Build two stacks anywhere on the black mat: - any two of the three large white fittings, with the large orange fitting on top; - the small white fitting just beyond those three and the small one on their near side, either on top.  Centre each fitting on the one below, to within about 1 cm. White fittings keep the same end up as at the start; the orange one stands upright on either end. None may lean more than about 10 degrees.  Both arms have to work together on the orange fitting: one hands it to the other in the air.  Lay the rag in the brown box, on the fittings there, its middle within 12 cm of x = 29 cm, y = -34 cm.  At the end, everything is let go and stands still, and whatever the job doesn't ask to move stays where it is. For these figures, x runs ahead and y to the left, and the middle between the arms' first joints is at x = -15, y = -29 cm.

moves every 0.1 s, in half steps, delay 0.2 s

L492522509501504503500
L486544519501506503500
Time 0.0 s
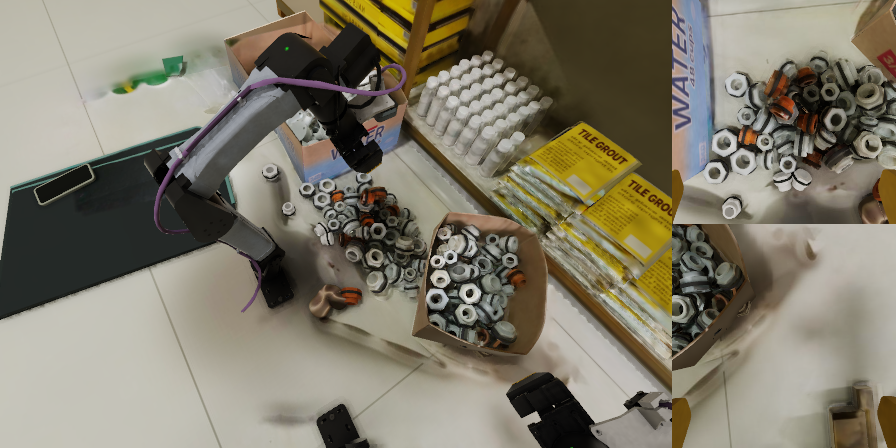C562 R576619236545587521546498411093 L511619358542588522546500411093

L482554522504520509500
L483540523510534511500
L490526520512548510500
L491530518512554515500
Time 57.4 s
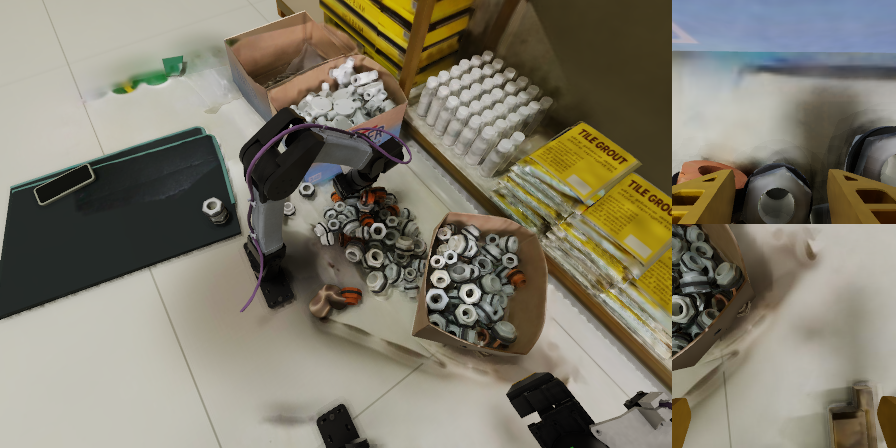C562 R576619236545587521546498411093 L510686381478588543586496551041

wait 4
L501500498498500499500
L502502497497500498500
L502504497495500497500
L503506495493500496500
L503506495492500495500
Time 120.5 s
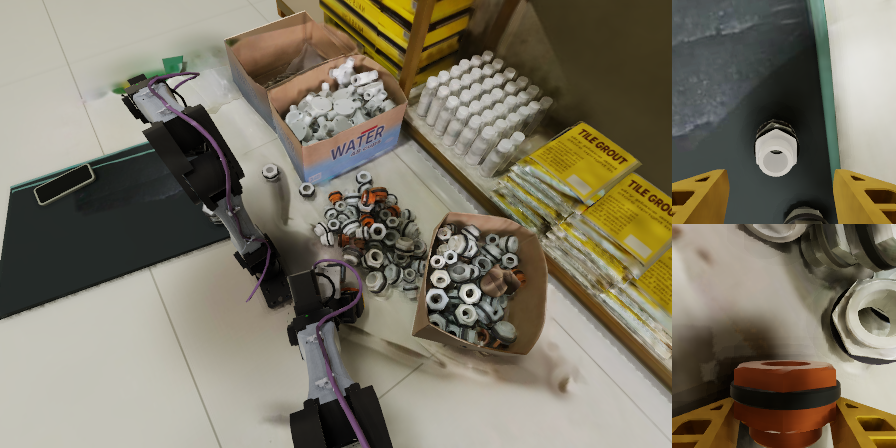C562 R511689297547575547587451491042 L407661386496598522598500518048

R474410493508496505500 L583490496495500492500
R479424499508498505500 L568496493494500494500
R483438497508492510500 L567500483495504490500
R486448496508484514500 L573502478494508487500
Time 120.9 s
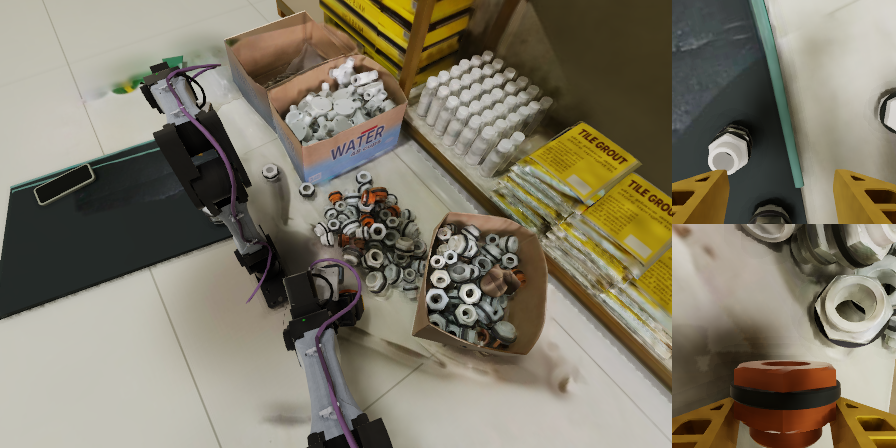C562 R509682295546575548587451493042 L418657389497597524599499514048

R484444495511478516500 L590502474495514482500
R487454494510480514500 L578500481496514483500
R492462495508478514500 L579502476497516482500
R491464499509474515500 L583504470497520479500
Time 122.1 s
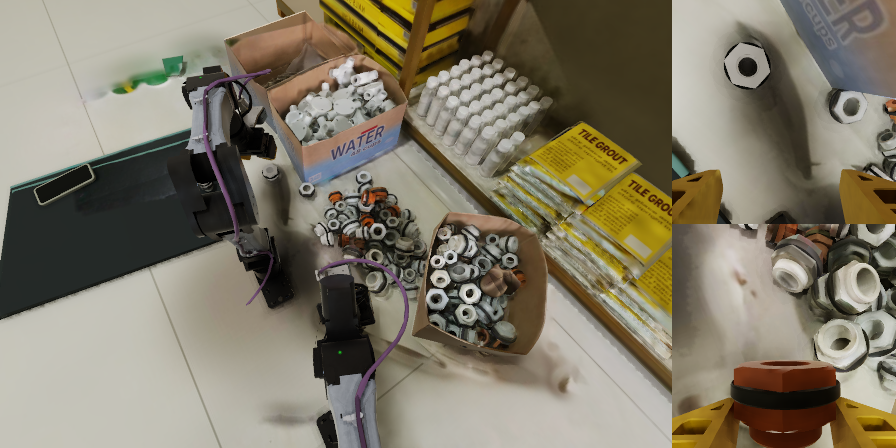C562 R509668295510577563595474517042 L452654380524595521596480482054

R485440535526456523500 L588498442498536470508
R487436539528460523500 L580500444496534472500
R487432546530458524500 L582496441496534472500
R489430552530454524500 L582494438496534469500
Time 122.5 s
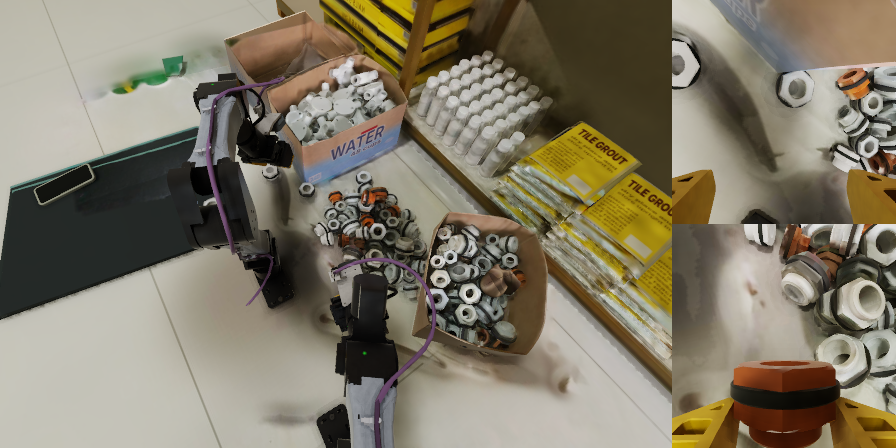C562 R512667297494575565595483528042 L464653374537592517589471466061

R490430550529458521500 L574496443495532471500
R491430549531456522500 L573494437493532470508
R489430547532454525500 L576492432494534468508
R492434542529458521500 L568494437492532471500
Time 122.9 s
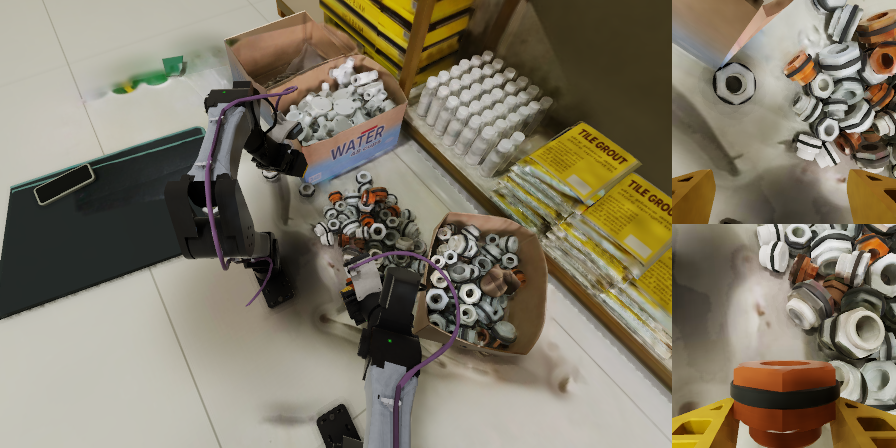C562 R514664301476570567591493540042 L474652367548587511579462452063

R492436540529456521500 L569490432491532469500
R492436535530454524500 L569488428490534468500
R492442528524460522500 L560490434490530470500
R490448520521464523500 L559486429491532469507
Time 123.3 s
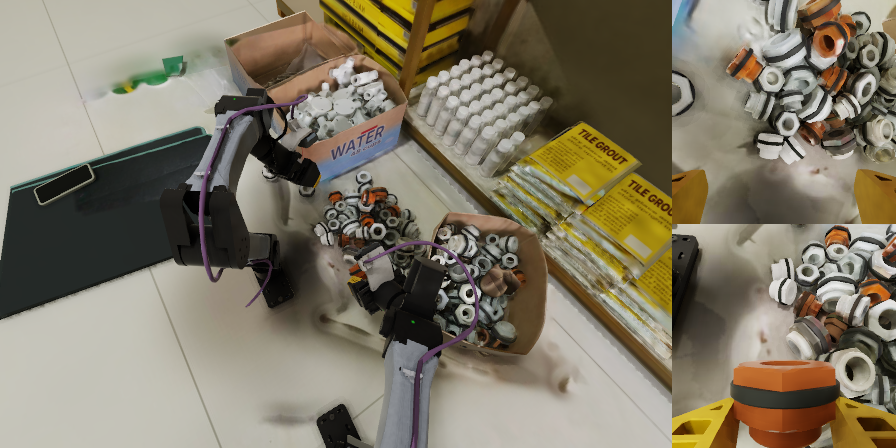C562 R516660307459561568585497553042 L483651359558581502566454440069

R486450515519464522500 L561484425490534468507
R485454512516470520500 L553486431488530471500
R487456509514474518500 L551482426486530470500
R483458504513476517500 L550480420485532467500
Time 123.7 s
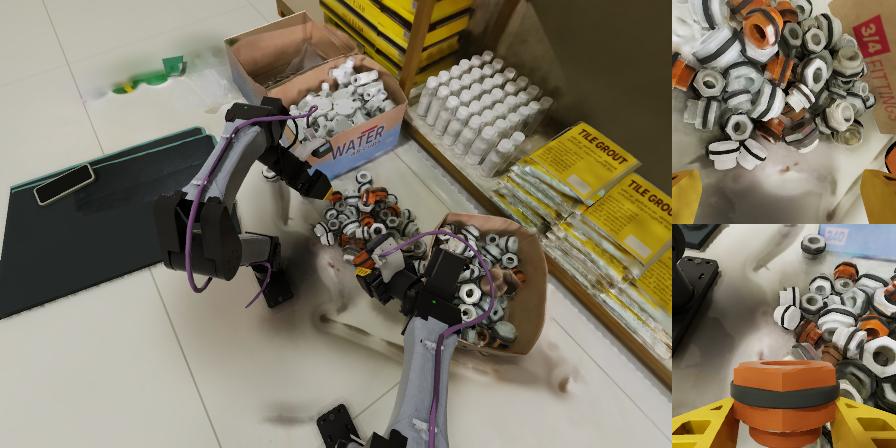C562 R518658312446553566577499564042 L491650350566574490549447431075

R486460503511480516500 L542482430485528472500
R486464500508486514500 L540478426483528470500
R485466498507488511500 L538478420481530469500
R485466498505490510500 L531482432484524473500
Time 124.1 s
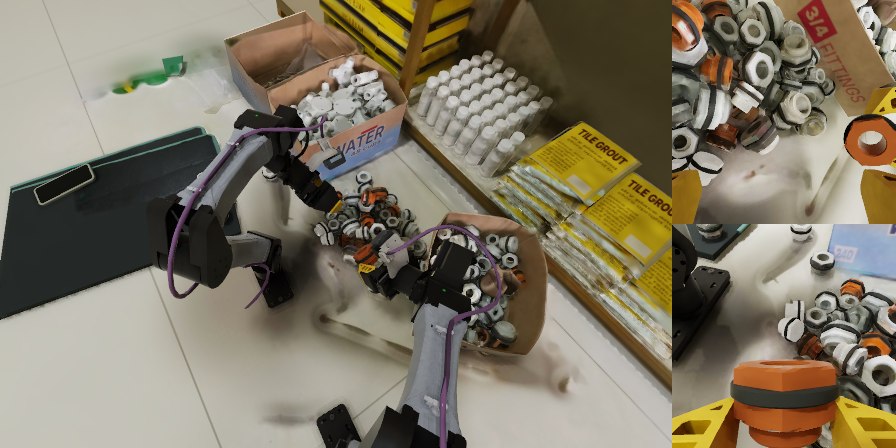C562 R518656313439548563572500570042 L498647342572566478532441426075

R487466501505492510500 L525482433484524473500
R487468501505494510500 L524480439484522476500
R487470501504494509500 L520486446485520479500
R489470503504494509500 L518486450487516480500
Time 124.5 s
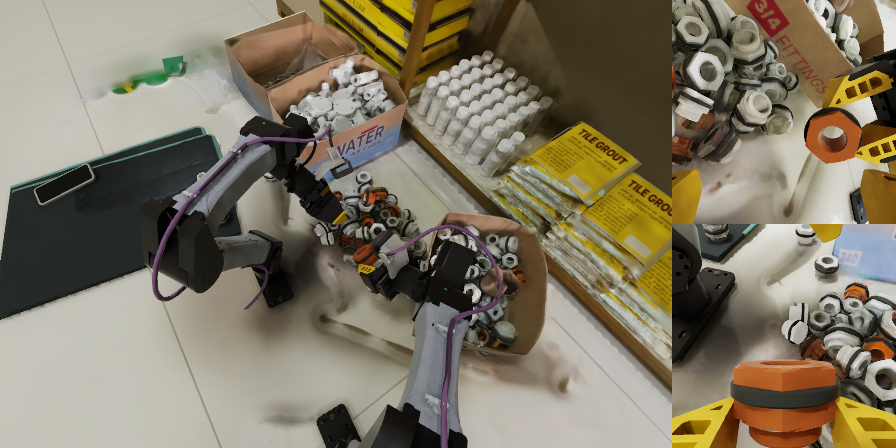C562 R518656313438547562571500571042 L502646333574558465516435425075

R489470503504494509500 L515488457486512482500
R489470503504494509500 L517488459487514483500
R488470500504494509500 L514490474488508485500
R488470500504494509500 L514494481489506488500
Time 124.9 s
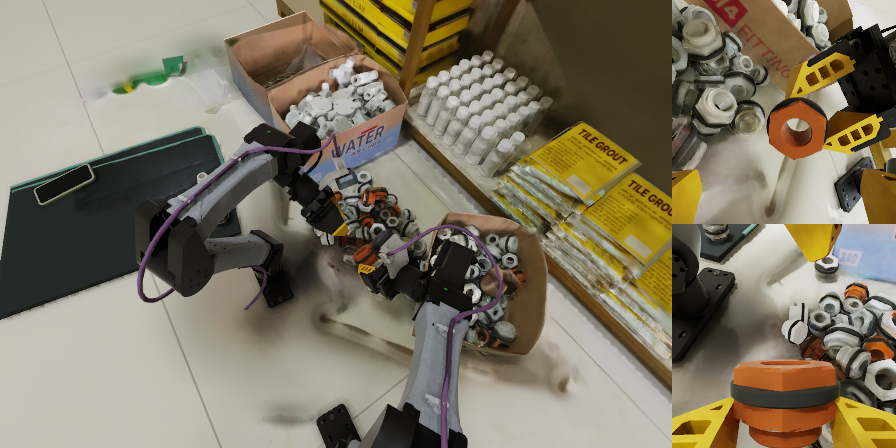C562 R518656313438547562571500571042 L504644325573552456505432427075

R490474501505494508500 L515498484490502489500
R490478501505496508500 L517500480490504489500
R490478501505496508500 L516498482490502489500
R491480499503496507500 L518498486490500489500
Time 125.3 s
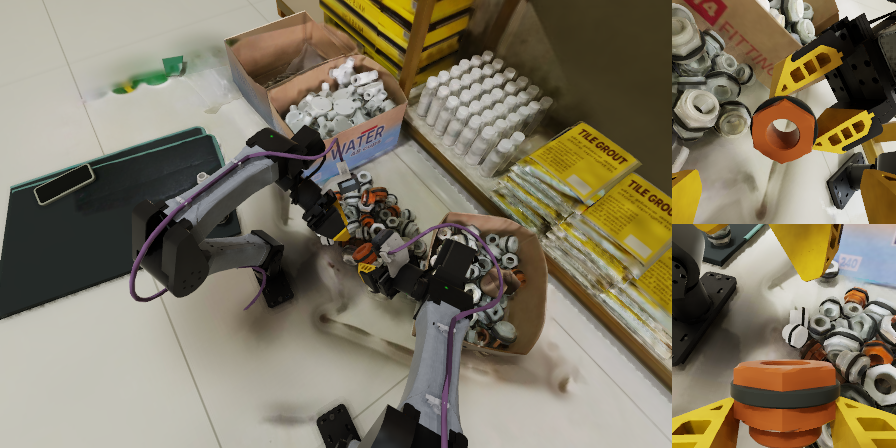C562 R518655313437546562570500571042 L505644322573550453500431428075

R491480499503496507500 L519500488492500490500
R491480499503496507500 L515500491492500490500
R491480499503496507500 L512498496493500493500
R491480499503496507500 L511498497493500493500
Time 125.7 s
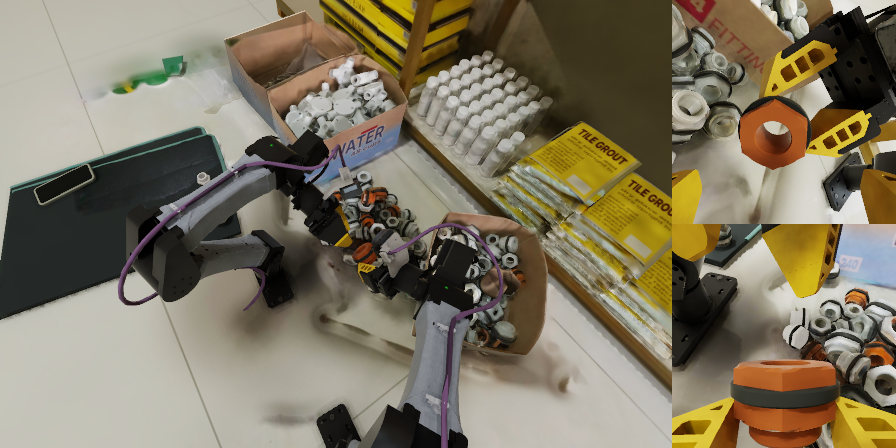C562 R518654313437546562570500572042 L506645320573548451499430429075

R491480499503496507500 L509496496493500493500
R493482500501496506500 L508496495493502493500
R496488500 L508498495493502493500
R496494500 L506498494493502493500
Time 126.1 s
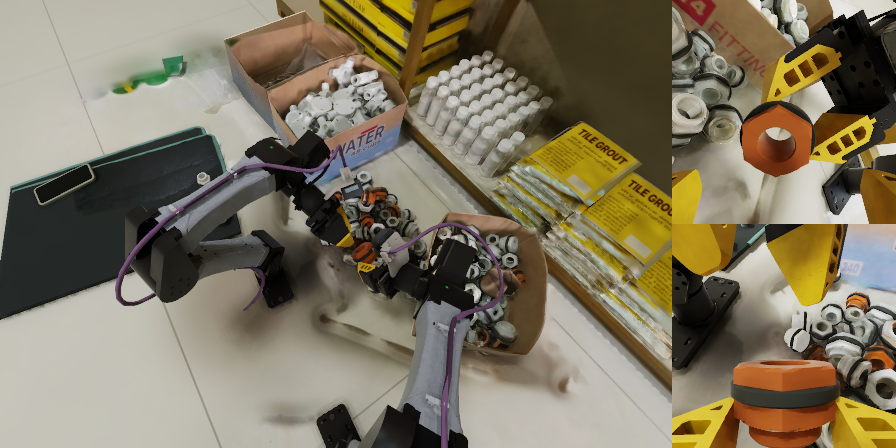C562 R517653313435545562569500572042 L507645320573548452500430429075

L506498494494502494500
L506498494494502494500
L506498494494502494500
L505498496495502492500
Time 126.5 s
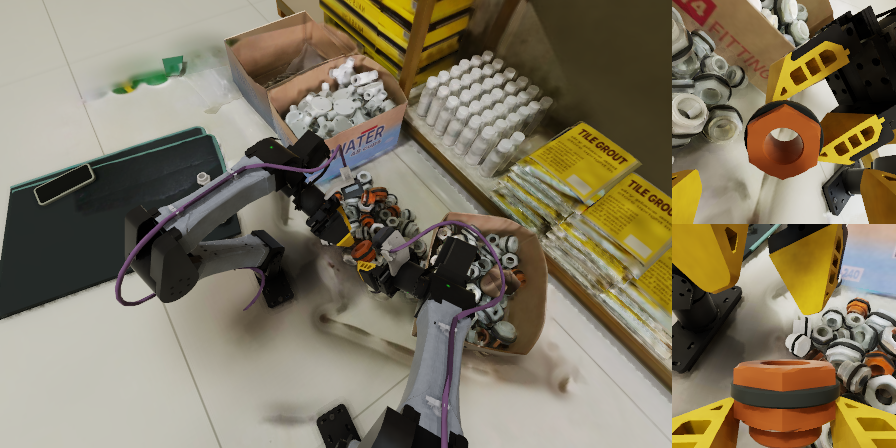C562 R517652313434544562569501573042 L507645320574548452500429429075

L505498496495502492500
L505498496495502492500
L505498496495502492500
L505498496495502492500
L505498496495502492500
L507498497494502494500
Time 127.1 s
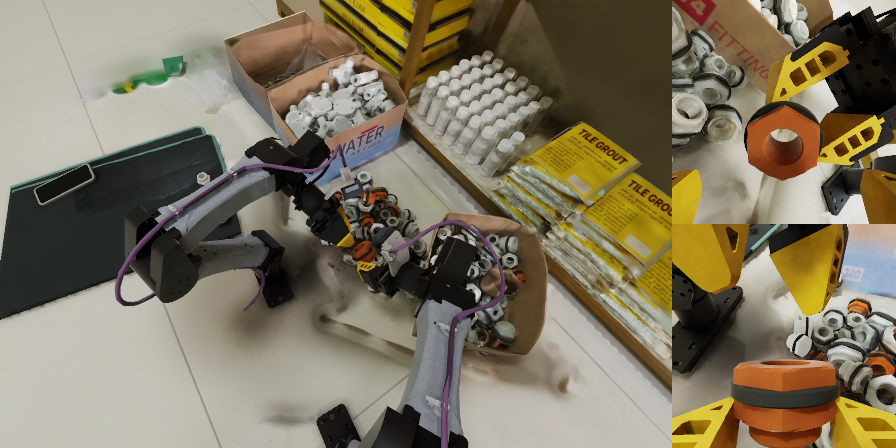C562 R517652313434544562569501573042 L507645320574548452500429430075

L506496499496502495500
L503498499
hold
hold
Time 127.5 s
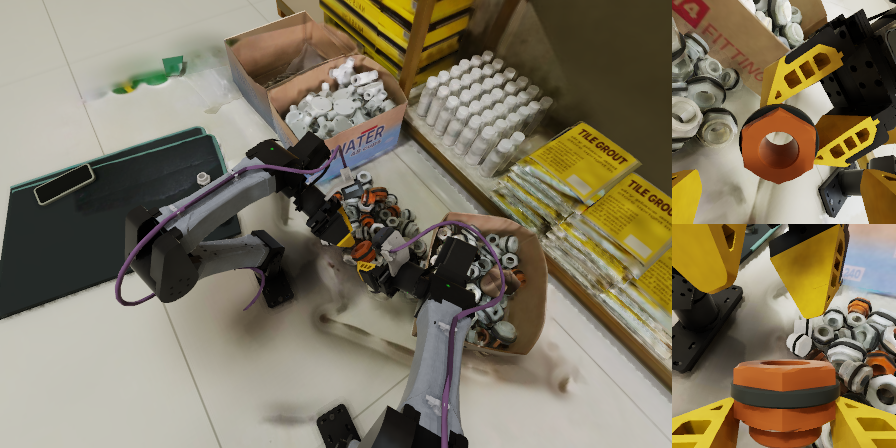C562 R517652313434544561569501573042 L507645319574545451498428431075

hold
hold
L510510492502502501500
L518518486504502500500
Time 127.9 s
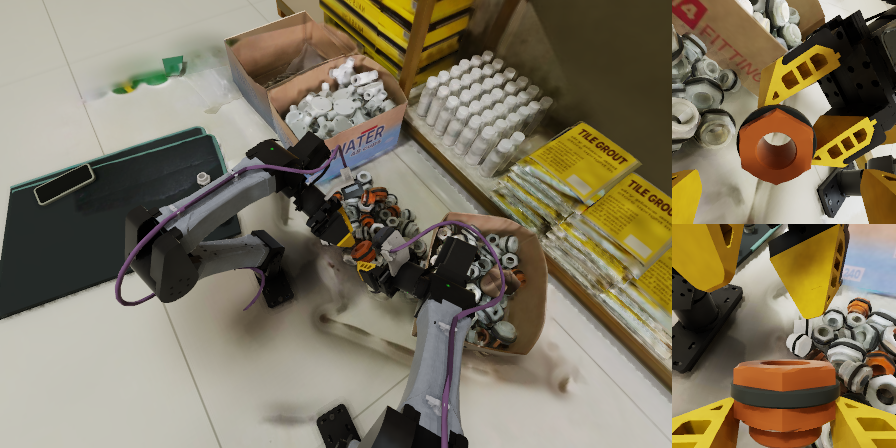C562 R517652313434544561569501573042 L507644319575544450497428431075

L517516487
L518512497509496501500
L520510506509492501500
L519514503508494503500
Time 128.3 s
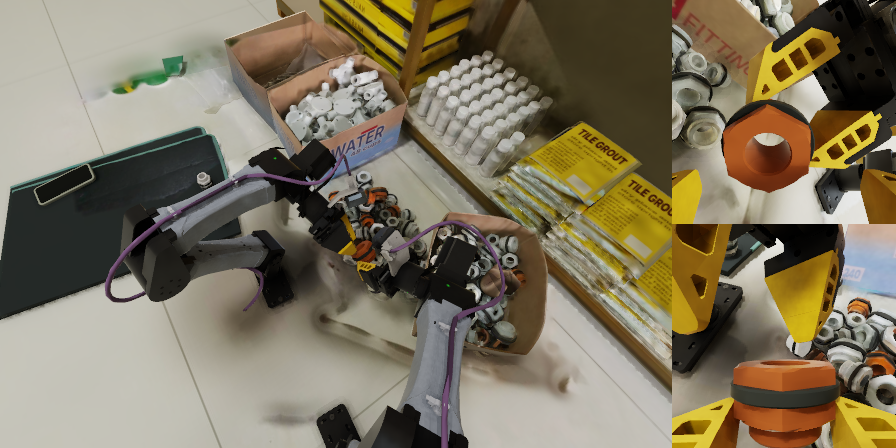C562 R517652313434544561569501573042 L509647316573544447494427432075

L517514503507492504500
L518514505508492503500
L516512505508492503500
L516510508506492502500
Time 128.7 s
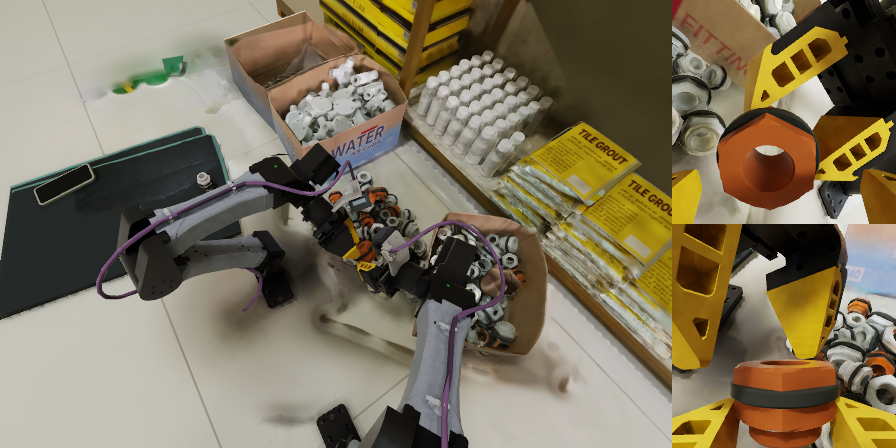C562 R517652313434544562569501573042 L511649314572544447493428431075

L515506510506492502500
L512504510507492500500
L510504511507492500500
L507502511507492500500
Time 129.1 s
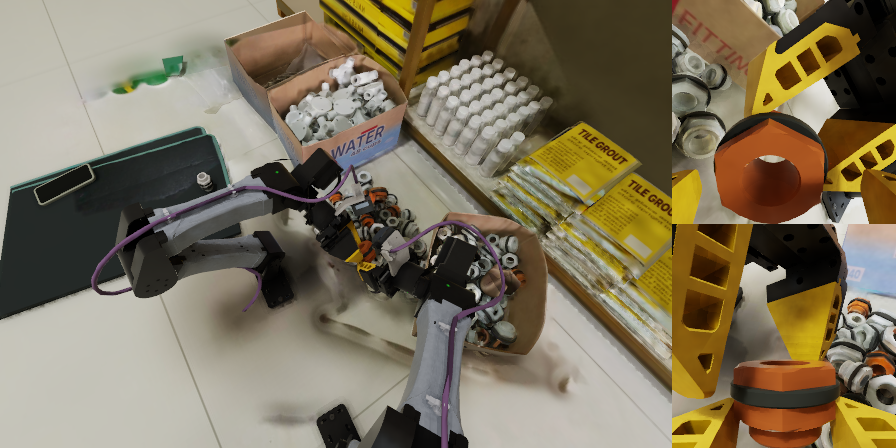C562 R517652313434544562569501573042 L512650313572545447494428431075

L507502511507494500500
L507500511506494502500
L505502510506494502500
L505502510506494502500
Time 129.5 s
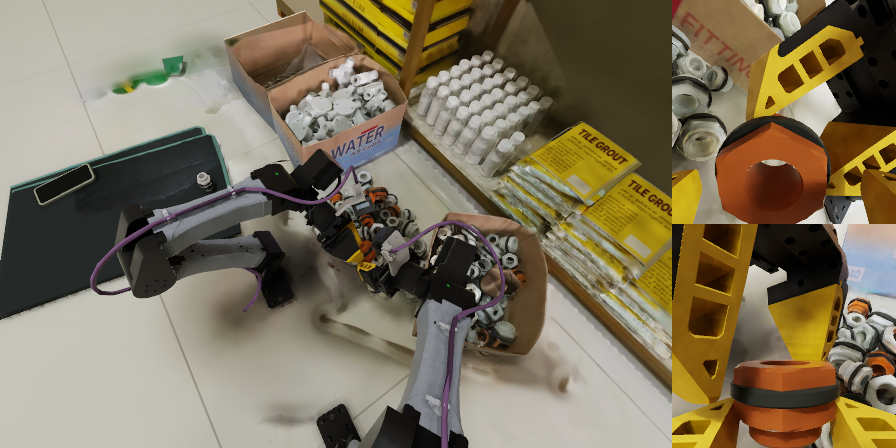C562 R517652313434544562569501573042 L512650313573545448495428431075

L505502510506494502500
L505502510507496500500
L506502509507496500500
L506500509506494502500
L505502510506494502500
L505502510506494502500
L505502510507494500500
L505502510507494500500
L505502510507496500500
L505500510507496500500
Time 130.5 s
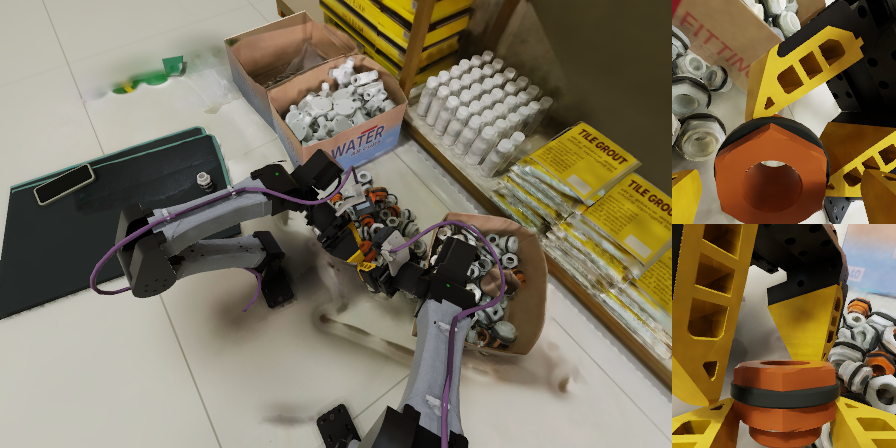C562 R517652313434544561569501573042 L513650313573545448495428431075

L505500510507494500500
L505500510507494500500
L505500510506494502500
L505500510507496500500
L505500510507496500500
L505500510506494502500
L505500510506494502500
L505500510506494502500
L505500510507496500495
L505500510507496500495
L504500509507496500490
L505500508507496500490
L505498508506496499490
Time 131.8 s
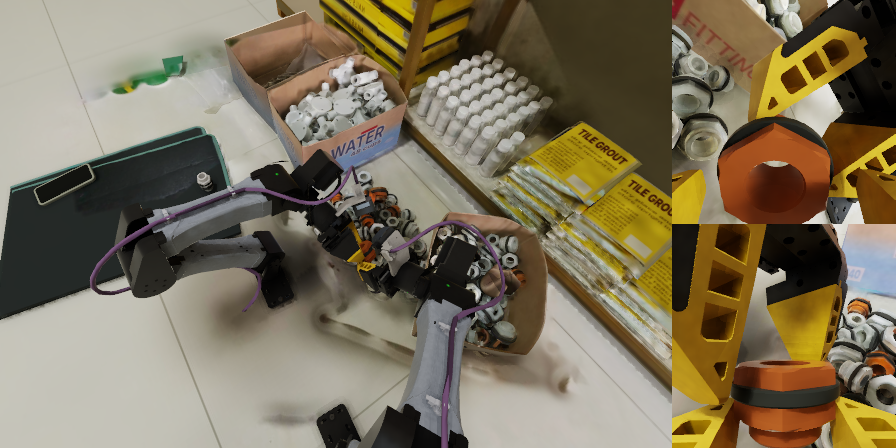C562 R517652313434544561569501573042 L513650313573545449495428431069

L505498508506496499490
L505498508506496499490
L505498508506496499490
L505498508504498500490
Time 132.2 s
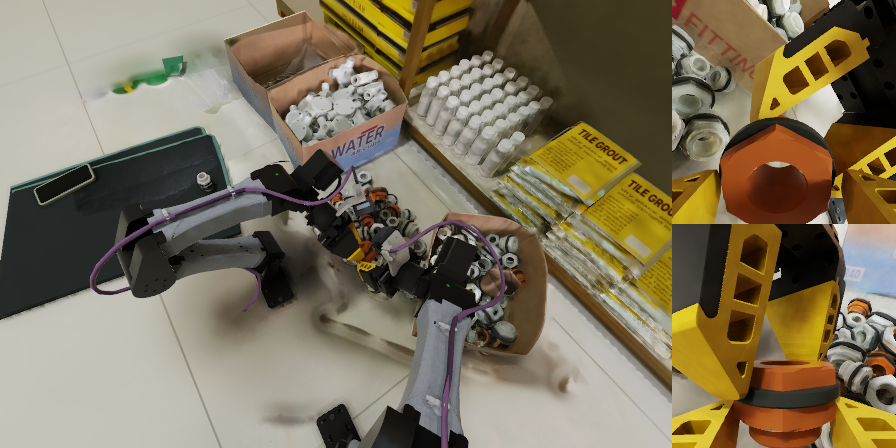C562 R517652313434544561569501573042 L513651313573545449496429430054

L503498507504498500490
L503498507504498500490
L502494504504498498490
L502496504504498498495
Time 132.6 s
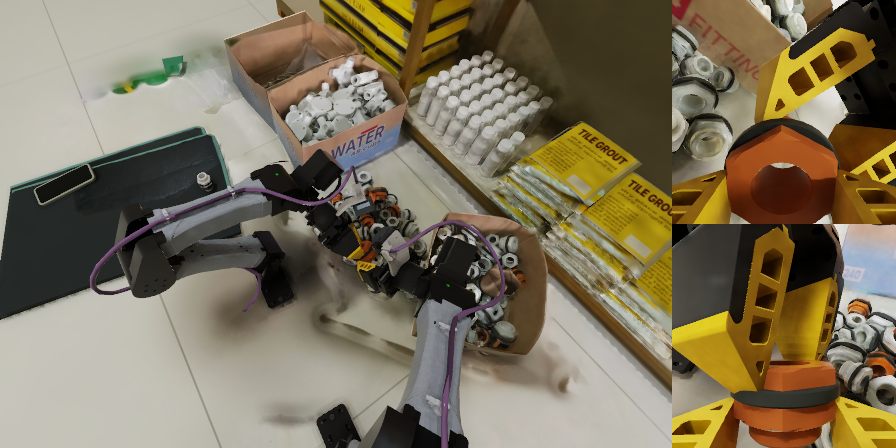C562 R517652313434543561569501573042 L513651314573546450497429430042

L504496505503498499495
R501500498500502500524 L504496505503498499495
R500500500500502500524 L504496505503498499505
R500500500500500500515 L504496505
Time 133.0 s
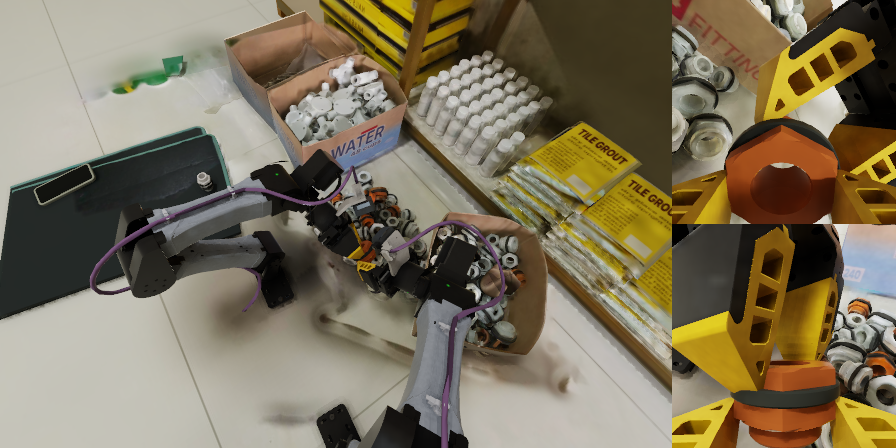C562 R517652313434543561569501573047 L513651314573546450497429430042

L504496505
L504496505
L502496504
R513492487 L488486519
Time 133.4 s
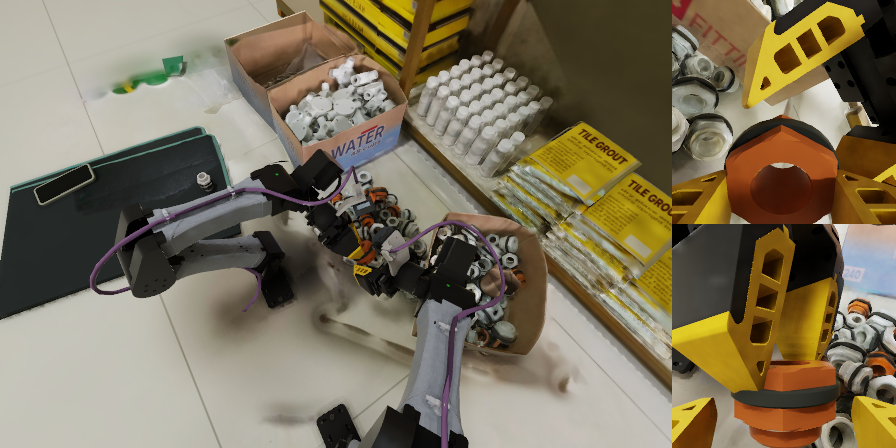C562 R517652313434543561569501573066 L513651314573546450497429430042

R524484477 L474476533504500500500
R527474458 L465474556511494502500
R521472440 L461480563515492502500
R508472434 L459490550514494504500
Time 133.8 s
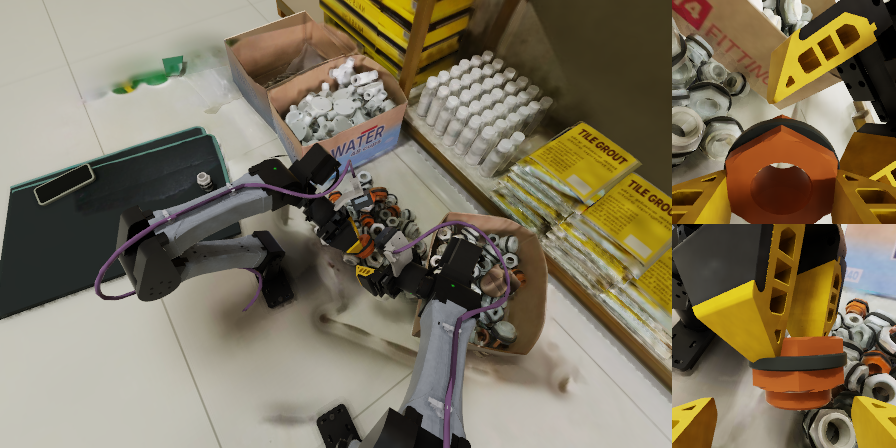C562 R519650312434543562569500573066 L512649319575548455500432427042

R493464429 L456496548517492506500
R484456428 L454500554520488510500
R478460430 L457506558521486511500
R476470433 L451512559521486516500
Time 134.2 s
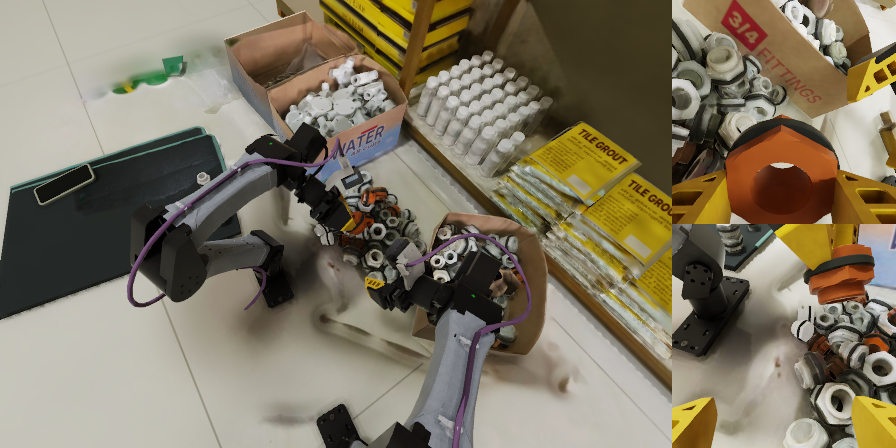C562 R522648304435544562569502572066 L508648331578553467508439421042

R472484435 L447514559520486520500
R473492438495500504500 L446512556520484520500
R472494442494500506500 L441514553519486522500
R475494449497500505500 L433514550516486524500
